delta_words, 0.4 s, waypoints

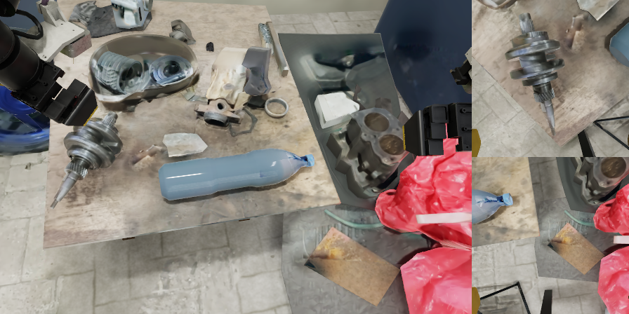R 342 387 297, -4 89 44, 100 1 6, 94. L -238 421 363, 12 94 31, 87 5 -48, 94. Camera 700, 7 84 54, 100 -9 0

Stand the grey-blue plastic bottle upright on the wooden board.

L right 149 down 74 away 38 tipnear 3 cw 28 tipleft 5
